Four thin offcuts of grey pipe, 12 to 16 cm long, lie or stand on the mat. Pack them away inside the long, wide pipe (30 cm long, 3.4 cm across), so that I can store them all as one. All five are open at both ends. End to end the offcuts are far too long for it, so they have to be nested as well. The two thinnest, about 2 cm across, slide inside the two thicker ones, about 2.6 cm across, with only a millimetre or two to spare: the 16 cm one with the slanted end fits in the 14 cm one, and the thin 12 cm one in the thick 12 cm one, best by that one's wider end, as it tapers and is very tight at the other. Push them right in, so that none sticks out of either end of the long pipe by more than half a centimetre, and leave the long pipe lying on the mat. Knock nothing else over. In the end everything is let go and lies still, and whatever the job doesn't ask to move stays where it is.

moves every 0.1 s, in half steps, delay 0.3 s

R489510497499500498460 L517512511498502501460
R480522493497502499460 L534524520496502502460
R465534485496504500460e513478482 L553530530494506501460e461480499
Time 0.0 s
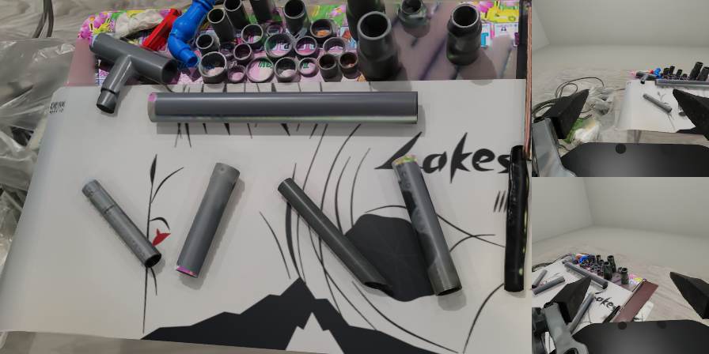C565 R540616307453526584588501548102e590628159 L382615265503524597600498498102e409630113

R455544481495504498476e520470482 L559534534492506502479e445474503
R446552477492500498488 L564542533490508503490
R447550479492502498500 L564540533492508502500
R447548479492502498500 L560536535495506503500e451490527
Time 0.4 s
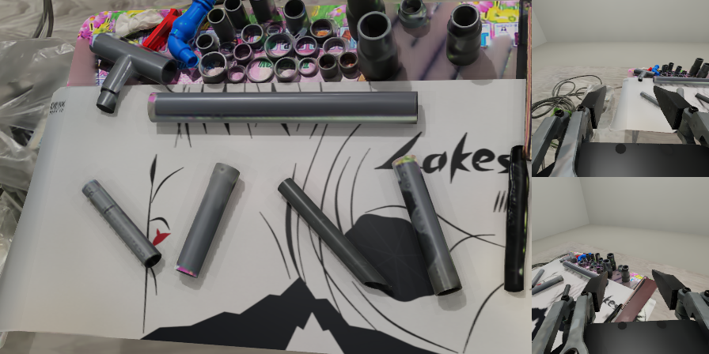C565 R536621306456528585589501545058e590627157 L387620270503527596600500497057e405628114

R445548478493502499500e514488501 L562536534494506501500e443486529
R466528487e524482507 L543526520494506501500
R466530484495500498500 L539526522494504501500
R466536487494504497500 L543534529495502503500e456496540
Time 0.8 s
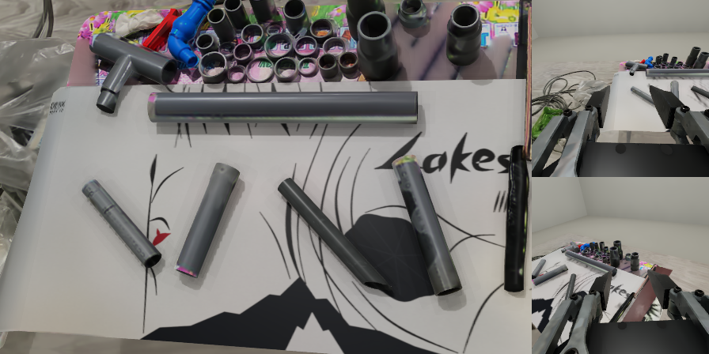C565 R528630303458533585590501544051e590626155 L397627276505531595600502494051e397627117

R455540484493502499500 L559540534494506501500e445492550
R455534484495502498500e507504517 L561544533490508503500
R460534485495504498500e512504523 L559542534490506503500
R463528486495502498500 L551534531492506502500e469508560
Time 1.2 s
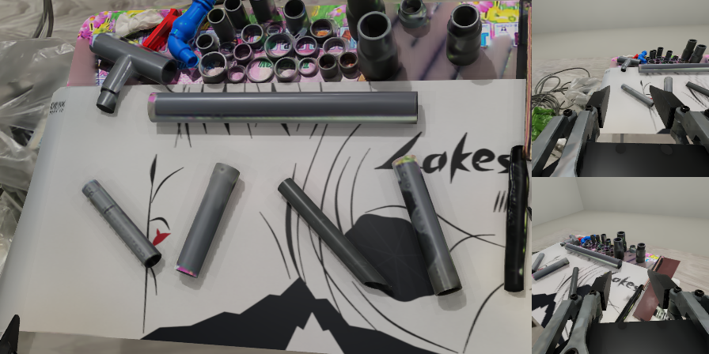C565 R520637300461537584591501541051e592625157 L407633282507535593600503491051e389626125

R466528487492504498500 L552534533492506502500e463502566
R466530489492506498500 L550538534489506506500
R474516494e510506526 L538526520492506502500
R478516494495502498500e516504534 L531520519494506501500e477496545
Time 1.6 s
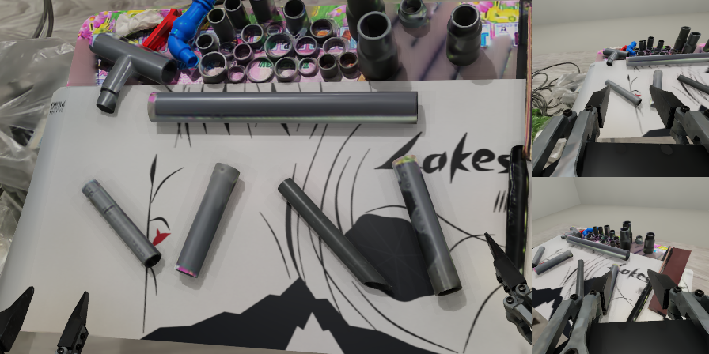C565 R513644298464541584592501539051e593626160 L418641288510541591599504487051e383628136

R480522493493504495500 L533526523491506505500e472492557
R475522491489506497500 L536528524489506506500
R477518495489506497500e490524533 L534524520489506504500
R479512495492506498500e502516542 L527520517489508504500e449460569
